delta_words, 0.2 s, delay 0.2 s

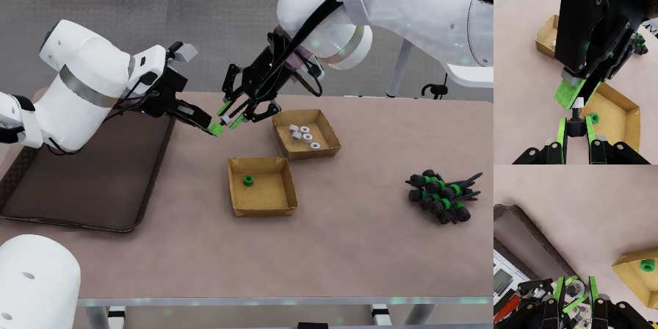R 10 600 797, -59 79 -17, 72 41 -55, 34. L -24 612 771, 79 60 12, 47 -47 -75, 25. Camera 709, 5 67 74, 100 -8 0

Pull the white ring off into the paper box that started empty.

R right 5 up 2 away 6 tipaway 0 close 34 L right 0 close 25
